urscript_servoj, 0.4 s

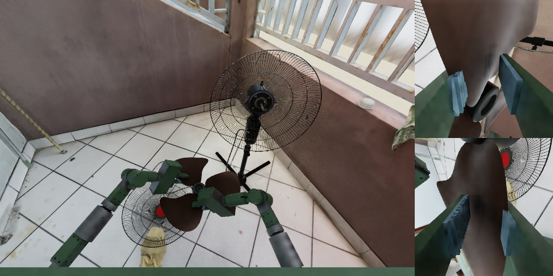R joints 106 -99 -102 -73 40 71 18, 482 42 387, 17 73 -66, -14 -64 -75, 27. L joints -98 -88 119 -93 -32 58 -61, 617 108 396, 38 -64 -67, 45 -50 74, 27. Torso joints 427. Base. Camera 137 1 1153, 71 0 -71, 0 -100 0
servoj([1.8472, -1.7287, -1.7785, -1.2805, 0.7013, 1.2308, 0.3226]) # right
rq_move(176) # right
servoj([-1.7032, -1.5433, 2.0700, -1.6185, -0.5525, 1.0054, -1.0694]) # left
rq_move(174) # left
set_torso([0.427])
set_base([0.000, 0.000, 0.0000])

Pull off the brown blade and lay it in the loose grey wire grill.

servoj([1.9443, -1.7862, -1.7595, -1.0572, 0.6546, 1.1181, 0.3433]) # right
rq_move(255) # right
servoj([-1.8641, -1.5238, 2.0448, -1.2930, -0.8156, 0.9462, -0.8346]) # left
rq_move(255) # left
